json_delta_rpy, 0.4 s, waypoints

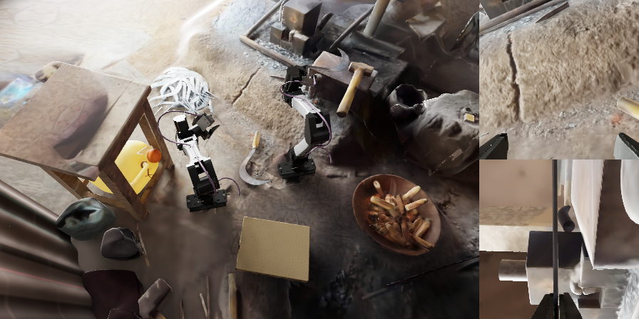R 356 -425 354, 55 -83 1, -2 -2 -100, 2. L 277 105 249, 38 -91 -17, -89 -31 -33, 58. Camera -560 301 1280, 49 -19 -85, -37 -93 0

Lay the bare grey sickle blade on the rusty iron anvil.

{"right": {"position": {"x": 2.0, "y": 0.6, "z": -18.3}, "rotation": {"roll": -0.1, "pitch": -0.2, "yaw": 0.8}, "grip": 0.00}, "left": {"position": {"x": -0.2, "y": -0.2, "z": 0.3}, "rotation": {"roll": 0.0, "pitch": -0.1, "yaw": -0.1}}}
